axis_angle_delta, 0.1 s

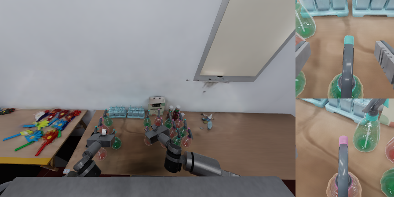R 467 -23 251, 72 38 -58, 46 -89 0, 78. L 441 286 243, 82 -3 -57, -3 -100 0, 53. Base. Camera 78 0 895, 75 0 -66, 0 -100 0

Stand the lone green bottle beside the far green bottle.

right position: 0.0 0.0 0.0; rotation: -0.40 0.77 -0.49 0.1; gripper: 7.7
left position: 0.1 -0.1 -1.1; rotation: 0.02 0.07 -1.00 0.9; gripper: 5.2
base: 0.0 0.0 0.0
